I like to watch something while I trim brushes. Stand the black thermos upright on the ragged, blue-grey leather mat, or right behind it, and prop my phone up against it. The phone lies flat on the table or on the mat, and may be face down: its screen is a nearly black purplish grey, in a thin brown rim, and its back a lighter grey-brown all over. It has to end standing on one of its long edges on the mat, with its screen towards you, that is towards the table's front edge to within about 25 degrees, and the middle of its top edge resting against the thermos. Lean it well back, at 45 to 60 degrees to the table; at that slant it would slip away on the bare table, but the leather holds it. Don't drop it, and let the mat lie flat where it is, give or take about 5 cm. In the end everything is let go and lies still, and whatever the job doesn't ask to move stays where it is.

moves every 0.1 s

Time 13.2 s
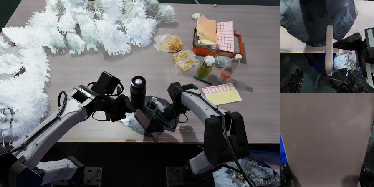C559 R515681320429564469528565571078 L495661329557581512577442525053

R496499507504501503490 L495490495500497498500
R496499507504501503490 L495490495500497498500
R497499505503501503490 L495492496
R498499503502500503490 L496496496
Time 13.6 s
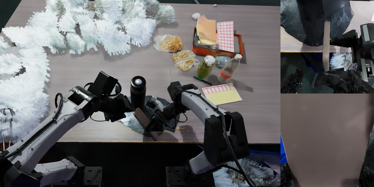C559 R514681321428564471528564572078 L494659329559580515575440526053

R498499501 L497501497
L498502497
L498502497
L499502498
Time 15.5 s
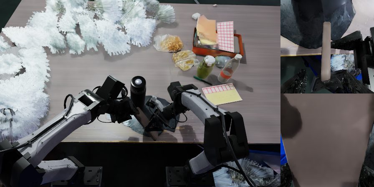C559 R513680321427562472526563573078 L500667330560579513575439526042

L518521513504499500493
L514516511504499501500
L508511509503498501500
L505508508503498501500
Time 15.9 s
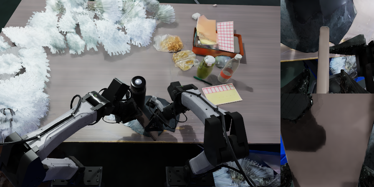C559 R513680321427562472526563573078 L503670331560579513575439525037

L503507508503498501500
L502507507503498501500
L502507507503498501463
L502507506502499501463
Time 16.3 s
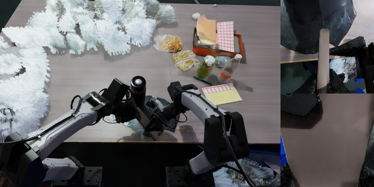C559 R514680321427562472526563573078 L504671331560579514575438526012

L502505506502499501486
L502503505502499501491
L502503505502499501491
L501502504502499501491
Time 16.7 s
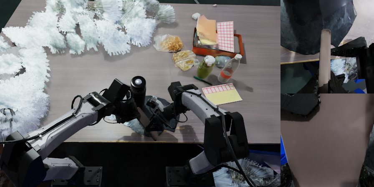C559 R514681322428563472527563573078 L504671331560579514575438525010

R498499499500500500517 L501502504
R498498499500500500517 L500502504
R498498499500500500516 L500502504
L498498500
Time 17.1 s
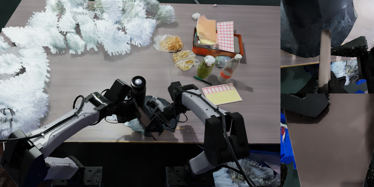C559 R514681321428563472527563573094 L505672332559579515575439525010

L498498500
L498498500
R506493499500499501500 L498498500
R513486499499497502500 L498497500
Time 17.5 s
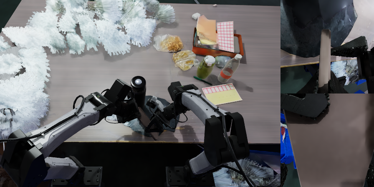C559 R514681321428563472527563573094 L505672332560579515575439525010

R524479507504501505500 L499498499
R533472517509506509500 L498498500
R539474524515512513500 L494502499
R542479528521516514500 L497499496
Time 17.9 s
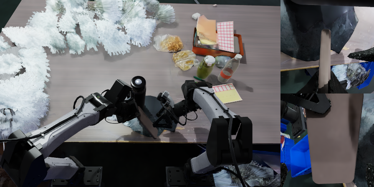C559 R523672327419557485528559575094 L504673333557580518576440525010

R543486528524518514500 L499498492492499498491
R544491526523518514500 L499499490487496498491
R541496524521517512500 L497499488479491499491
R539497523520516510500 L498499487473487499491
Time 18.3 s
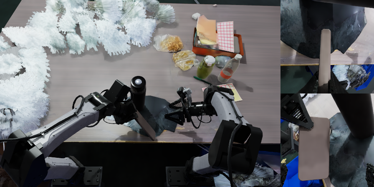C559 R536667334410542514536550579094 L500676332553584513576446537010

R533501519516513507500 L499497487468483499491
R530504517514511505500 L500494488466481499491
R524508514510508502500 L499494487464480498491
R520513511506506501500 L499495487463479498491
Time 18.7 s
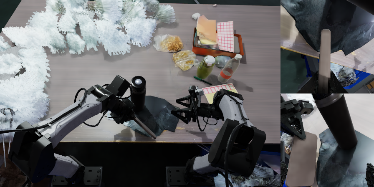C559 R542663338410531529541543580094 L497677331549587500566463565010

R515516508502504499500 L498497488462479499491
R512517506500503498500 L499497490462479499491
R511517505500502497500 L500497494461479499491
R511516505499501497500 L500498496461478499491
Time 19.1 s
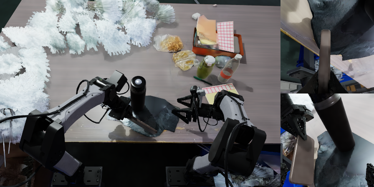C559 R543663339410530531542542580094 L495681332549586486548487587010

R511516505499501497500 L500500500460478499491
R511516505499501497500 L500501502459478498491
R509514504499501497500 L500502505459478498491
R505510502500500496500 L500502506459477498491
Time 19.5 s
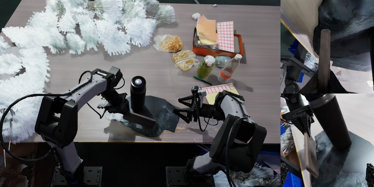C559 R545665340410529533543543579094 L492685338551582473529513595010

R503508500500499497500 L501500506461479498491
R501506499 L502498505462480498491
R501504499 L503495502466483497491
R500502499 L503494499469485497491
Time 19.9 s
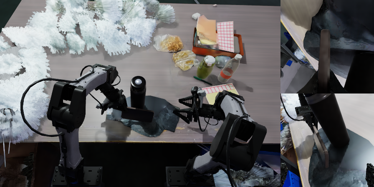C559 R545667340411532532543541580094 L489691345556574463508540591010

L504491494475488496491
L506489493479490496491
L507487490482493495491
L508486489484495495491
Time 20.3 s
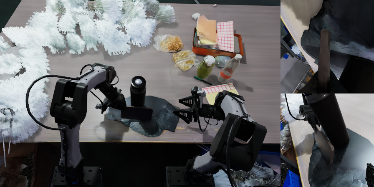C559 R545667340411532532544541580094 L488693347558571461502547588010

L508486488485495495491
L507486488485496495491
L507486488486496495491
L507486488486496495491
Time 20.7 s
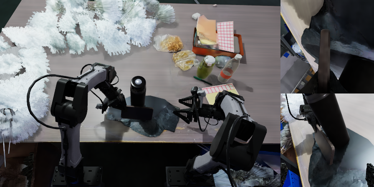C559 R545667340411532532543541580094 L489692347559570459502549587010

L506487488487496495491
L505488489489497496491
L503490491492498497491
L502493493494499498491
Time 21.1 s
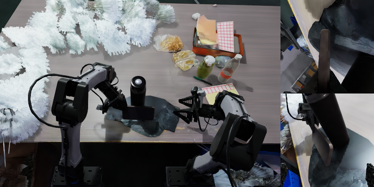C559 R545667340411532532543541580094 L490690345563564456502556583010

L501496495497499499491
L500499498
hold
hold
